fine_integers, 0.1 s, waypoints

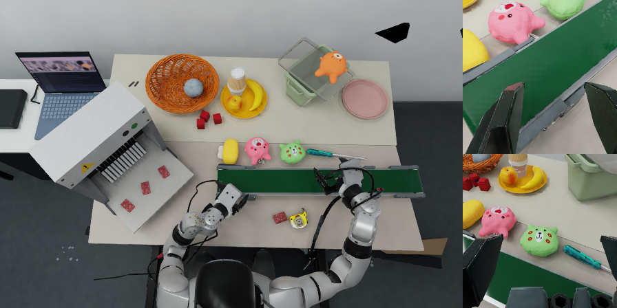R 351 -293 226, 84 34 -43, 38 -93 -1, 82. L 299 -32 116, 66 -56 -50, -64 -77 0, 48. Camera 79 -5 1034, 36 0 -93, 0 -100 0
35087,-29252,22564,-24467,-4748,-15431,8180,29853,-3241,11554,23113,-8462,13371,4805

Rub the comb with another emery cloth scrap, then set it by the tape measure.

35084,-29252,22554,-24404,-4808,-15398,8180,31491,1584,12234,24583,-6182,14101,4766
